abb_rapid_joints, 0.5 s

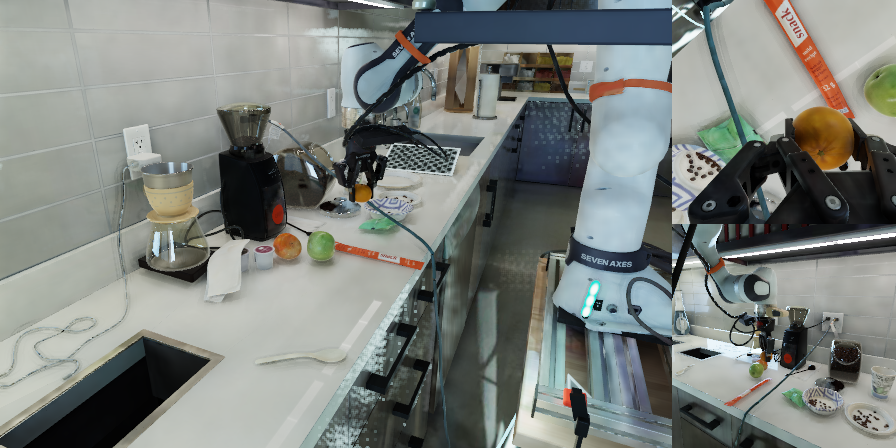R joints -6 7 -2 -130 -2 137 30, 523 -74 141, -1 -3 -100, 59 81 -3, 48. Camera 113 935 491, 40 -84 -36, -90 -43 0
MoveAbsJ [-5.7,7.1,-1.8,-130.3,-2.5,137.4,29.9], vmax, fine, tool0;
g_MoveTo 48.1;

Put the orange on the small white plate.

MoveAbsJ [-16.9,15.0,-8.9,-119.7,3.2,134.7,9.2], vmax, fine, tool0;
g_MoveTo 7.7;
